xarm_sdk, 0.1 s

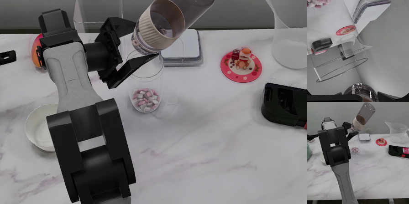R 481 -179 217, 17 -92 -35, 93 4 36, 66. Camera -71 8 813, 55 -20 -81, -34 -94 0
arm.set_servo_cartesian([480.9, -179.2, 217.2, 134.0, 59.9, 50.5])
arm.set_gripper_position(755)

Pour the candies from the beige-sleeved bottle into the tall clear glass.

arm.set_servo_cartesian([476.8, -181.2, 208.9, 134.6, 56.7, 50.8])
arm.set_gripper_position(285)
